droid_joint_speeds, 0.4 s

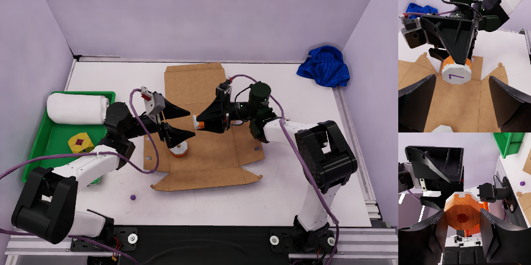R joints 24 106 57 47 -68 90, 303 11 219, -2 100 -1, -3 -1 -100, 42. L joints -22 78 37 47 55 -8, 285 47 236, 24 -97 7, -97 -24 4, 74. Camera -178 9 943, 52 1 -85, 1 -100 0

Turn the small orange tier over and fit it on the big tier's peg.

[0.00, 0.00, 0.00, 0.00, 0.00, 0.00, 1.00, -0.07, 0.06, 0.07, -0.03, -0.05, 0.02, 0.21]
